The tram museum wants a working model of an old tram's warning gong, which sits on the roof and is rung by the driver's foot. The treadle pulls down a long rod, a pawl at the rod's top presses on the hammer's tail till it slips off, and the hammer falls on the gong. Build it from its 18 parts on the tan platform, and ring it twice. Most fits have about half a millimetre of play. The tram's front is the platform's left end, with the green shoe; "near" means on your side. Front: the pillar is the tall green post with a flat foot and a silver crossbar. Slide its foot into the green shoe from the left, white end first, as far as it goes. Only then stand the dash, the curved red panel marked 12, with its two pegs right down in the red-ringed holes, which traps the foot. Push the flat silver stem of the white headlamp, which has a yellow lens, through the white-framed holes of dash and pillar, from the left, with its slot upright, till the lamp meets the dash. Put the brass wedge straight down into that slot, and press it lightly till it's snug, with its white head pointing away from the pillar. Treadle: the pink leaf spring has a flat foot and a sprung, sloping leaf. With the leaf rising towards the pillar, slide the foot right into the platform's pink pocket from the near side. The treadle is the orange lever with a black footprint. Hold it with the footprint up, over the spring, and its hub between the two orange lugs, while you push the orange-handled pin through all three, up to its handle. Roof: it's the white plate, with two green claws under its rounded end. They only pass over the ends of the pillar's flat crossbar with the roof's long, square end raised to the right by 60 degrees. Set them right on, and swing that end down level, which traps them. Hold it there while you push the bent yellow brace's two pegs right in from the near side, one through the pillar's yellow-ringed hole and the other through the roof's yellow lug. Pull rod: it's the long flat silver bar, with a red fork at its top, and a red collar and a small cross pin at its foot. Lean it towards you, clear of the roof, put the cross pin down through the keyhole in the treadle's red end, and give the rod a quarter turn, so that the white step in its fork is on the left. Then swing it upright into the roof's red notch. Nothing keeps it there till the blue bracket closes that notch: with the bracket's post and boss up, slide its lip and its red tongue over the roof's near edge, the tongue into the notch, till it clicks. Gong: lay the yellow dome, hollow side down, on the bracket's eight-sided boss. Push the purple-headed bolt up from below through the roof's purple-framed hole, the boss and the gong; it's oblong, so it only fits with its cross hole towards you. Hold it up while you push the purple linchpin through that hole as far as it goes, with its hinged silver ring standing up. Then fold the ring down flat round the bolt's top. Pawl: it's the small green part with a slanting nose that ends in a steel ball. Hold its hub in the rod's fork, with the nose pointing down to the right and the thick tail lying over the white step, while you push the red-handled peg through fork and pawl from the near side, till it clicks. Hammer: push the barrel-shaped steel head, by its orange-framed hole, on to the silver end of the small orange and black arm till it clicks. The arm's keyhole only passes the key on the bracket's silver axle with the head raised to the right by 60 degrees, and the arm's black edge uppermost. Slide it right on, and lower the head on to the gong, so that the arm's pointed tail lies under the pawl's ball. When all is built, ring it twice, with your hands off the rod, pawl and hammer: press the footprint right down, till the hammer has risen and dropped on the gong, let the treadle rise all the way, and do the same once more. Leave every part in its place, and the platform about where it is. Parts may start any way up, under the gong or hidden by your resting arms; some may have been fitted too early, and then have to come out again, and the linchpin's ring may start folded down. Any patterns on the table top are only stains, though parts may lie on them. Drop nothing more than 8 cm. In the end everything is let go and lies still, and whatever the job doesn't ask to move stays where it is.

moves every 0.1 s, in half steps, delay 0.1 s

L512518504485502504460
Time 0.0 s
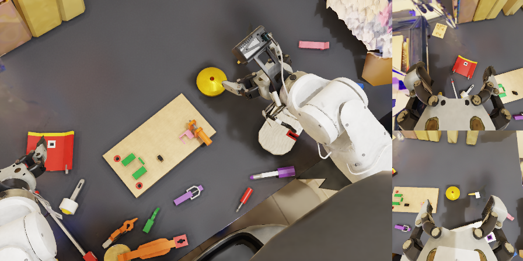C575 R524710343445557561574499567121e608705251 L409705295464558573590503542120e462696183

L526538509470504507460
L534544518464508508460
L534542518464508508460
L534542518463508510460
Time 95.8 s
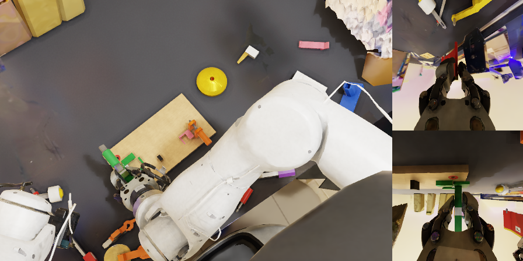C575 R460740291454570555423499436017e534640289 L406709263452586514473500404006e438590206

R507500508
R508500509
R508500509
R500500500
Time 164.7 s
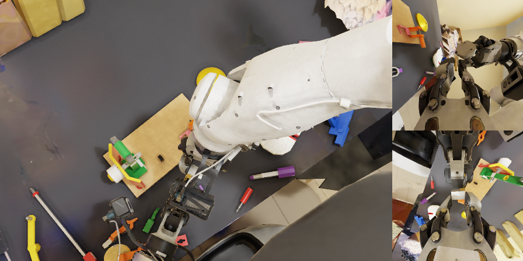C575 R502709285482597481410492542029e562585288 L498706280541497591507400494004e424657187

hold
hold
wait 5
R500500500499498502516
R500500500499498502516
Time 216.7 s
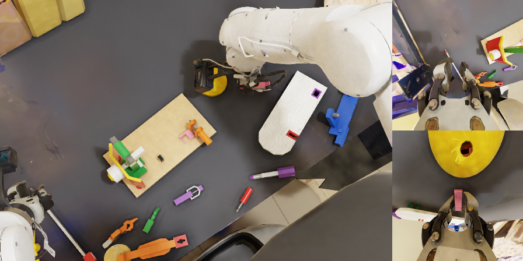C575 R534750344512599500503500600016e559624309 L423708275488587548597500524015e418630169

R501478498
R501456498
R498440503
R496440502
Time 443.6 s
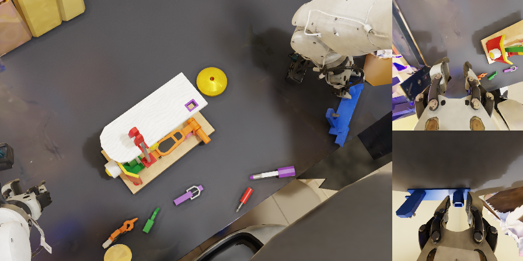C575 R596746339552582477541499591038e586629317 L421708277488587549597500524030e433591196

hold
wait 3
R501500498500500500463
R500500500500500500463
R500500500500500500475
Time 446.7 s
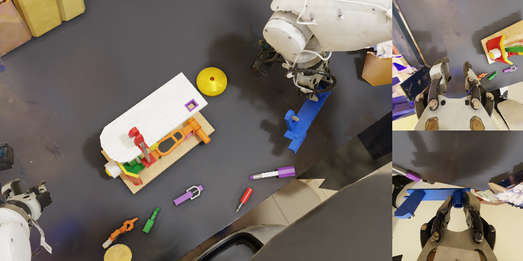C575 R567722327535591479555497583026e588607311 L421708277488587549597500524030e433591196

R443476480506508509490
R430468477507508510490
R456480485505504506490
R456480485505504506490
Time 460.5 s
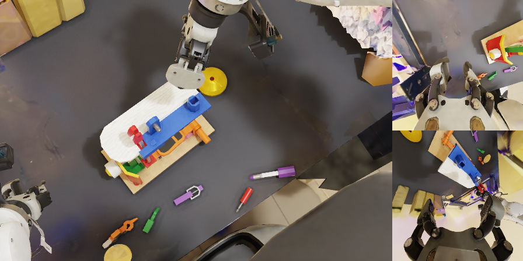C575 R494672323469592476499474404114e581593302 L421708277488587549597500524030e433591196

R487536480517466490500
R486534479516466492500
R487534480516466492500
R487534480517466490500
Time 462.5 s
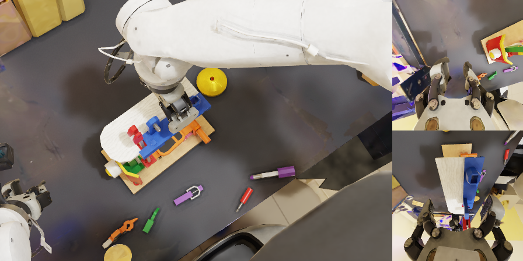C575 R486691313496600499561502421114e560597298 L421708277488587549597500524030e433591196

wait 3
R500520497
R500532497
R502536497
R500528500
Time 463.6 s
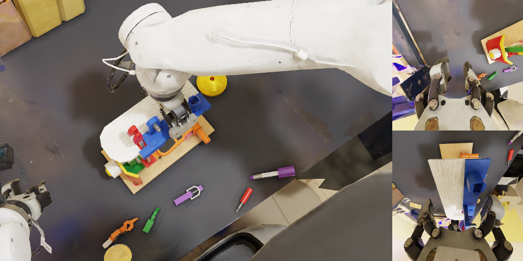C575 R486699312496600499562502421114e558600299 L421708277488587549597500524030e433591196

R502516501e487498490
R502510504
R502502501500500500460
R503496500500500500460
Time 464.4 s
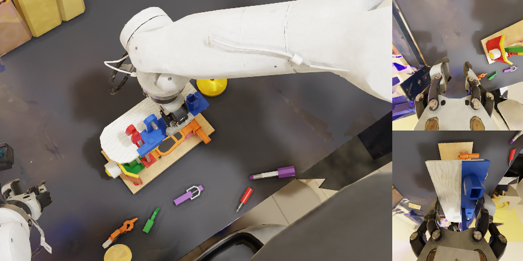C575 R486701312496600498562501421086e557600298 L421708277488587549597500524030e433591196

hold
hold
R502500501500500500529
R502500501500500500529
R502500501500500500525
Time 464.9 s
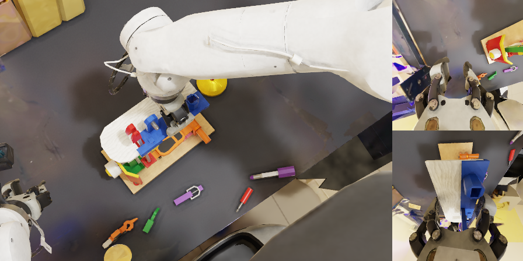C575 R486701312496600498562501421098e557600298 L421708277488587549597500524030e433591196

R500498500500500500507
R500498500
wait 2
R500478500
R500456500
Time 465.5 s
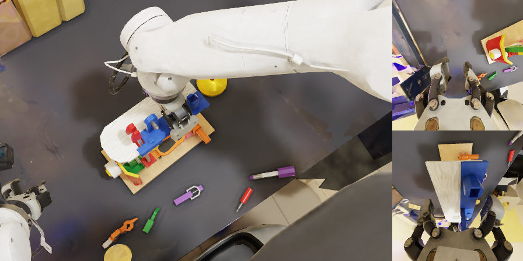C575 R487700312497600498562500421114e558599298 L421708277488587549597500524030e433591196

R499442504
R498440503
R498462503
R496486502
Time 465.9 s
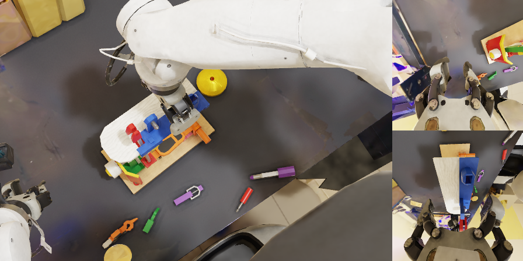C575 R486690312496600498562501421114e560595296 L421708277488587549597500524030e433591196

hold
hold
R522504521500506500484
R543508542501510498484
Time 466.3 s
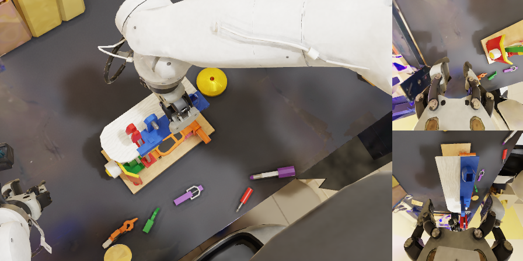C575 R488690313496600498561501421109e562594297 L421708277488587549597500524030e433591196

R552510551501512498489
R550510547500512500500
R550510550500514500500
R550510550501514498500
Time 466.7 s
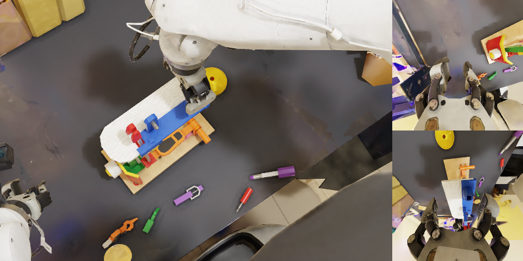C575 R498692324497600499554501416098e568595300 L421708277488587549597500524030e433591196

R548510549501512498500
R550512550501512498500
R548512546500512500500
R538526546500516500500
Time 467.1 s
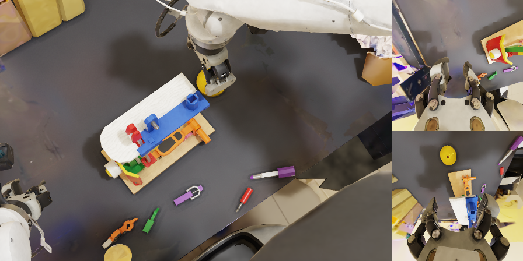C575 R508694334497600500546501411098e573596303 L421708277488587549597500524030e433591196

R531540548501518498500
R522536537501514498500
R508544529500516497500
R497558530501518498500e462530507
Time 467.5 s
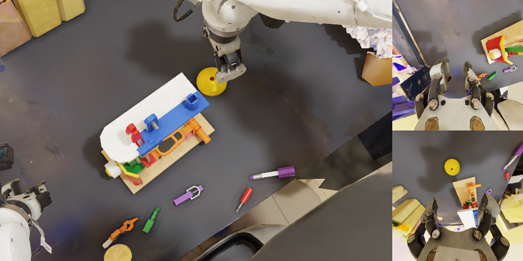C575 R512701342498600501536501407098e574601306 L421708277488587549597500524030e433591196

R497564528500516497500e459532504
R498564523500514497500
R494570521501514498500
R496570512501512498500
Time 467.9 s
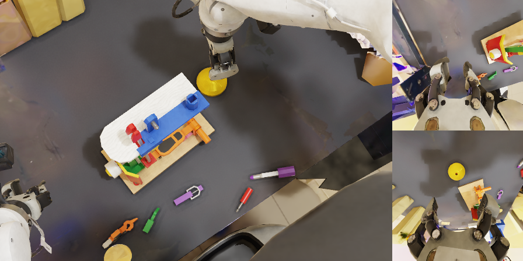C575 R511714347499600501525501403098e567608307 L421708277488587549597500524030e433591196

R498570506500506497500
R499572504e466540499
R500570503500502500500e465536496
R503544502
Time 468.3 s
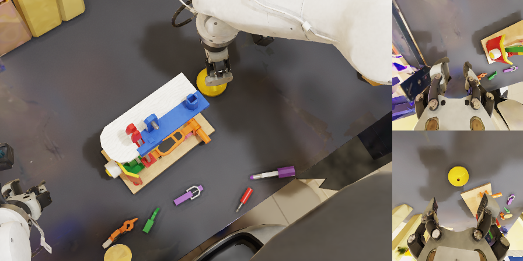C575 R510727348499600501522501402098e563616308 L421708277488587549597500524030e433591196

R502534501
R499532502
R501536498
R500530500e478516493
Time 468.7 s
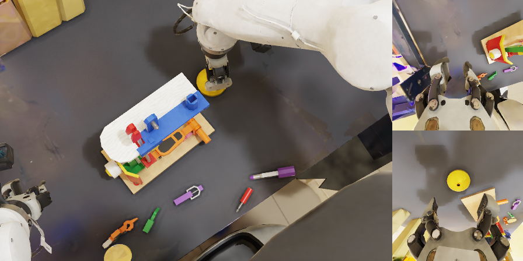C575 R511734348499600501521501402098e560620308 L421708277488587549597500524030e433591196

R500524500e477512490
R502518501
R502516501
R498516499
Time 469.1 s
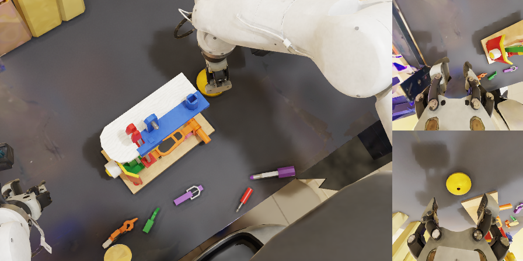C575 R511737348499600501521501402098e557622308 L421708277488587549597500524030e433591196

R500516500
R500516500
R500510500e486504492
R498504499e486500492
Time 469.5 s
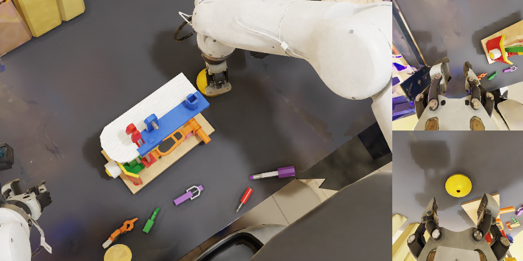C575 R511740348499600501521501402098e556624307 L421708277488587549597500524030e433591196

hold
hold
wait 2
R500506500500500500494
R500512500500500500494
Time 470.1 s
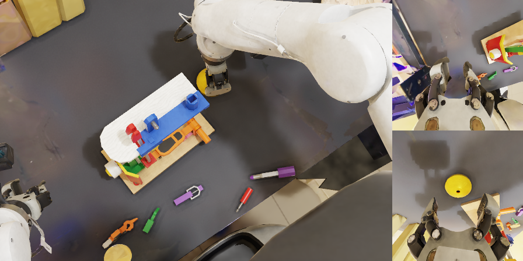C575 R510740348499600501521501402096e555624307 L421708277488587549597500524030e433591196

R501516498
R500512500
R500512500
R500514500500498497500
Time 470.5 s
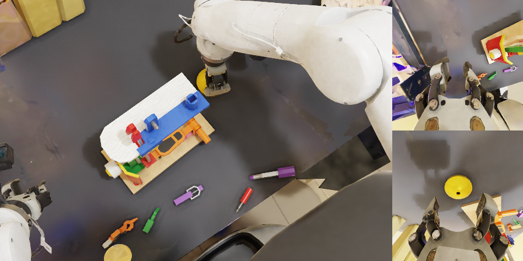C575 R510742348499600501521501402093e554626307 L421708277488587549597500524030e433591196

R501518498e485514494
R503514500
R503512500
R502514501
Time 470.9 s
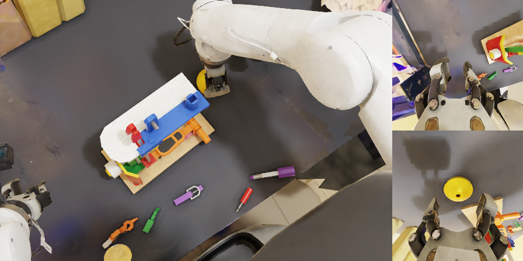C575 R510745348500600501522501402093e553628306 L421708277488587549597500524030e433591196

R501516498
R502512497
R501512498
R500514500
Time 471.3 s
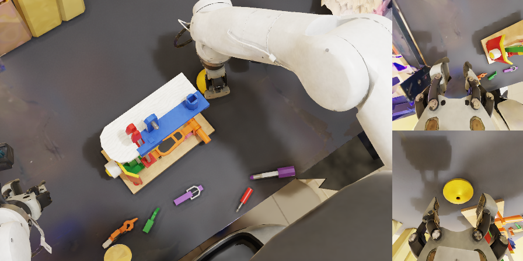C575 R510747348500600501522501402093e553630306 L421708277488587549597500524030e433591196

R501518498
R501512498
R500512500
R500514503e488512493
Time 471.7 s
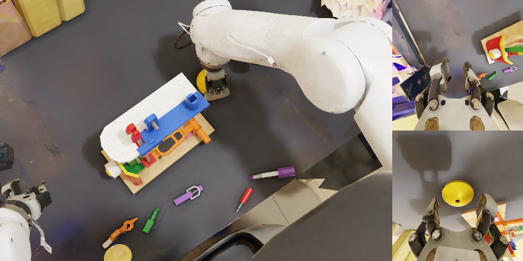C575 R510749348500600501522501402093e552632306 L421708277488587549597500524030e433591196

R501518498e488514493
R503512500
R501506498
hold
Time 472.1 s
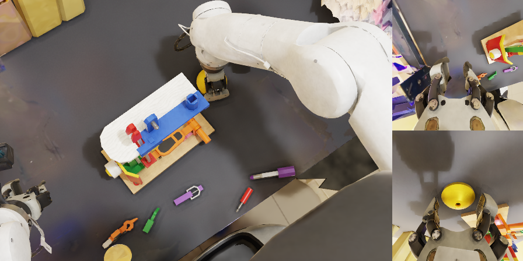C575 R510751348500600501522501402093e551633305 L421708277488587549597500524030e433591196

hold
hold
R501502498500498500460
R501502498500498500460
R502502501500500500460
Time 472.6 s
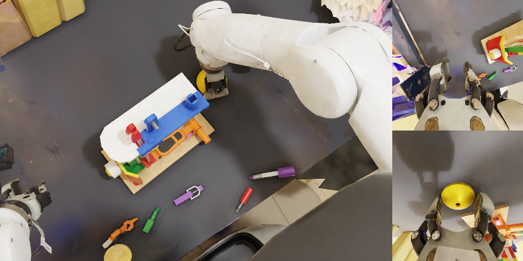C575 R511751348500600501523501403074e551633305 L421708277488587549597500524030e433591196

R500500500500500500460
R500500500500500500460
R500500500500500500460
R501478498
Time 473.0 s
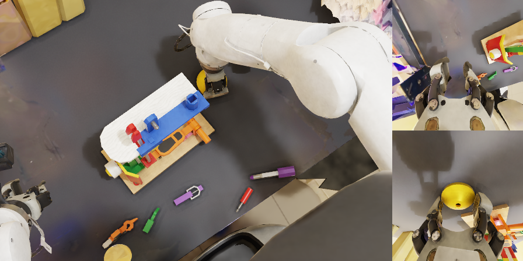C575 R510751348500600501523501403074e551632305 L421708277488587549597500524030e433591196

R501456498
R498440506
R497438508
R498460503
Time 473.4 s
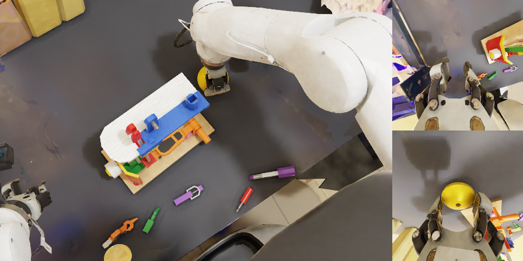C575 R511742348501600501523501403074e552626305 L421708277488587549597500524030e433591196

R496482505
hold
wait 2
R507464490496514499490
R516430482491528496490
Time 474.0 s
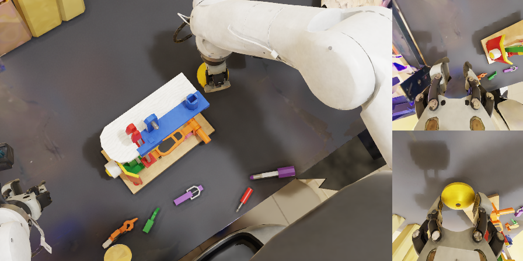C575 R512739346501600499519499402074e553620305 L421708277488587549597500524030e433591196

R516408485491532496490
R515408484492532497490
R516410482492532497490
R516410482491532496490
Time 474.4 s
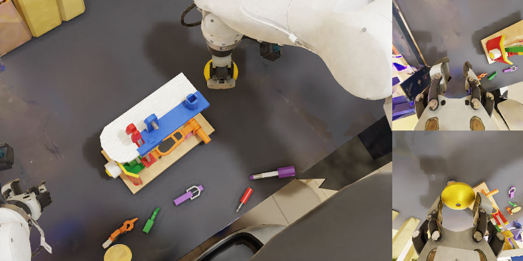C575 R516721342504600491495491401074e558609303 L421708277488587549597500524030e433591196

R510408483494532495490
R503408482495530496490
R489404482498528499490
R480402483501528498490
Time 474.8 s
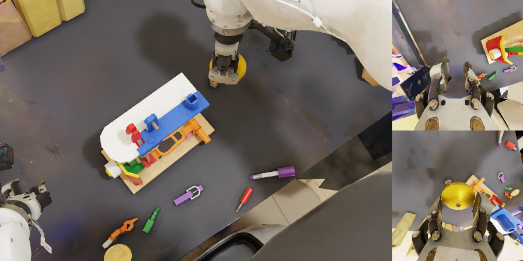C575 R517703338505599485472487405074e562598299 L421708277488587549597500524030e433591196

R469412472503526500490
R460426463506526502490
R457456450510522503490
R458478449512518504490
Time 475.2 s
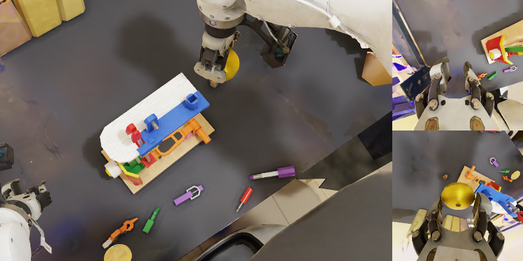C575 R510689331501599489453491412074e563589293 L421708277488587549597500524030e433591196

R466490449509514502490
R473494460509512502490
R475498466508510503490
R482498471506508502490
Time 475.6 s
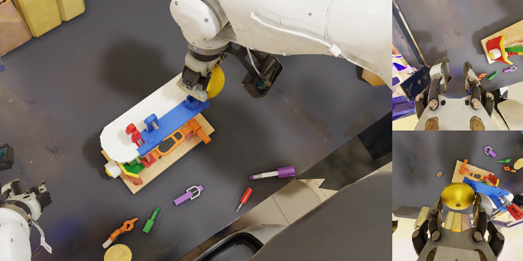C575 R504688322498600494445494417074e562584287 L421708277488587549597500524030e433591196

R486498479504506501490
R488498483
R490500487504504501490
R491498488504504501490
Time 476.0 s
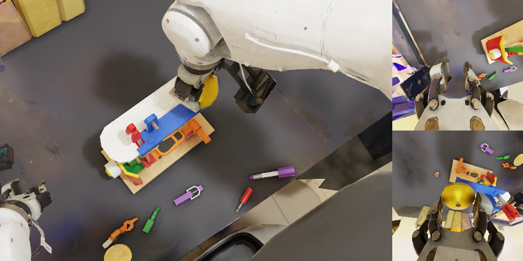C575 R502688319498600497441496419074e560583284 L421708277488587549597500524030e433591196

R491498488503502500490
R490498490503504502490
R491500488
R496498492
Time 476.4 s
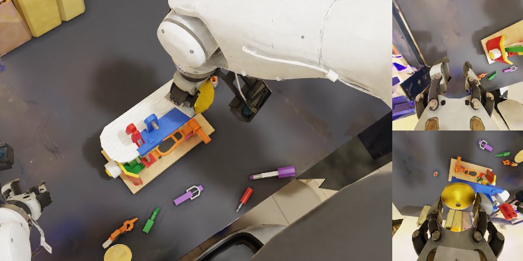C575 R500688316497600498440497420074e560582283 L421708277488587549597500524030e433591196

hold
hold
hold
R499506502
R499512502
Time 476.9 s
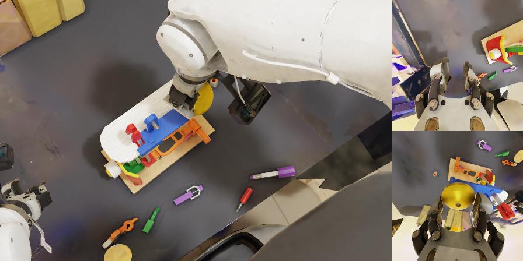C575 R500688316496600499440497420074e560582282 L421708277488587549597500524030e433591196

R500512500
R502512501
R502514501501502498490
R502514501
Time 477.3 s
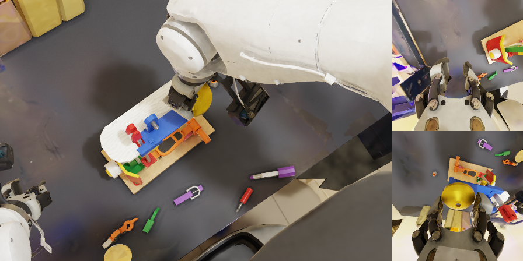C575 R499690316497600499439497421074e559583283 L421708277488587549597500524030e433591196

R501514498
R500516500
R503514500
R503514500
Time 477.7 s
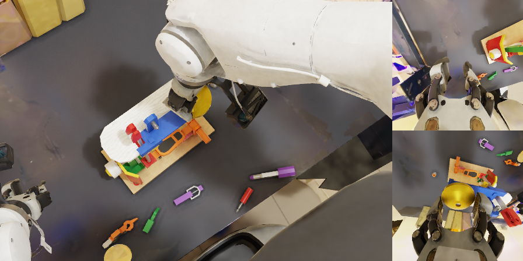C575 R499693316497600499439497421074e558584283 L421708277488587549597500524030e433591196

R502514501
R502512501
R502510501
R502510501
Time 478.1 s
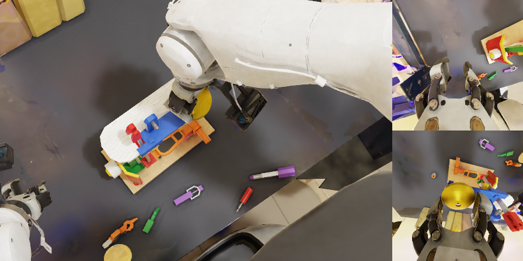C575 R499695316497600499439497421074e557584284 L421708277488587549597500524030e433591196

R502512501
R502512501
R502508501
R502504501
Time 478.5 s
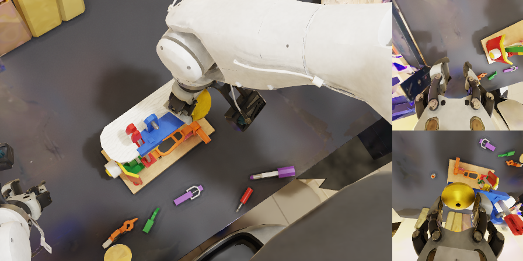C575 R499696316497600499439497421074e557585284 L421708277488587549597500524030e433591196

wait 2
R500500500
hold
R500498500
hold
R501498498500500500518
R501498498500500500519
R500498500500500500516
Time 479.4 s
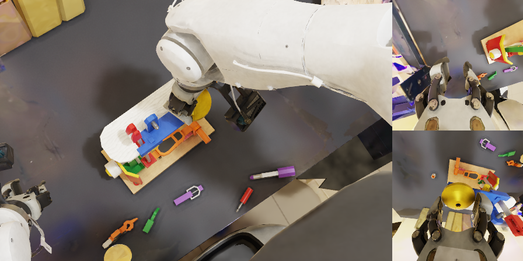C575 R499696316497600499439498421089e557585284 L421708277488587549597500524030e433591196

hold
hold
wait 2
R500478500
R502454501
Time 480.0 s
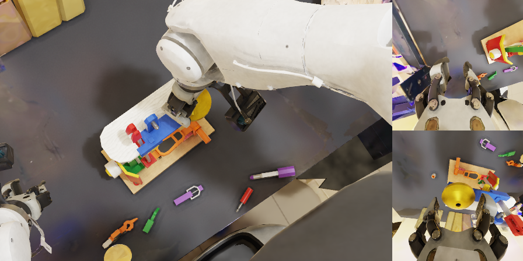C575 R500695316498600499439498421092e558584284 L421708277488587549597500524030e433591196

R499442502
R499442502
R497464500
R496486502
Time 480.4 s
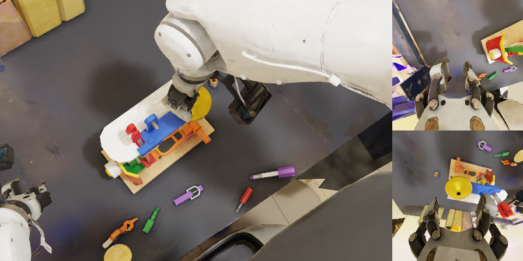C575 R500685316497600500439498421092e560581281 L421708277488587549597500524030e433591196

hold
hold
R511502496491502508460 L527508488499510502500
R525504494484504515460 L553516472496520502500
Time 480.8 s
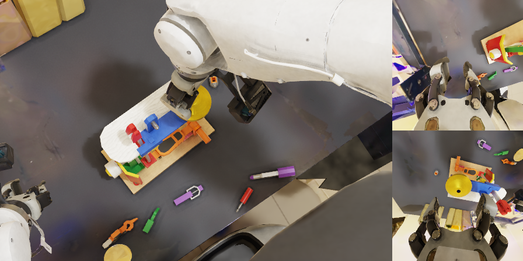C575 R500685315495600497439495421080e563580282 L423708276489586549598500522030e433591197

R534504495484506515460 L564522465493524502500
R533504492484506515460 L561520465493524502500
R533504492482506517460 L564520465494524501500
R534504495484506515467 L561520465496522502500
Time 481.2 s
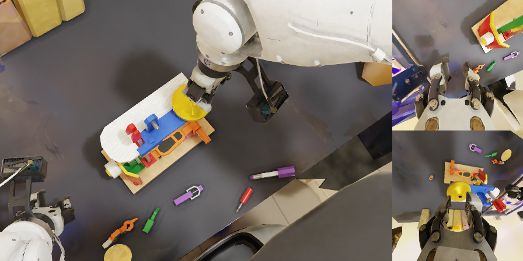C575 R506686314483597485438478425017e573580287 L436713269496588547600502504030e434589198

R535508494481506516483 L562522467496524502500
R533512492481506516500 L565524466493526502500
R532514494484506515500 L558522469493522502500
R534518491482506517500 L559522474494524501500
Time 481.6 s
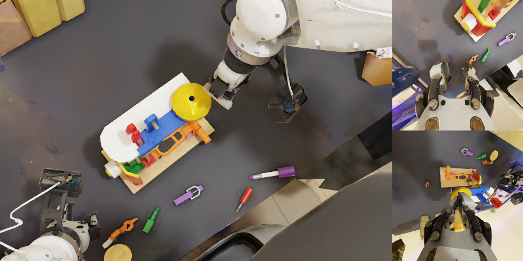C575 R512687312471592474439462431000e584582292 L448717263501590544599504488030e436589201

R542522491478508519500 L566524479494530501500
R534518495483506512500 L552520484494522501500
R533526492482506514500 L553522490493524502500
R538534489476506522500 L562526494493532502500
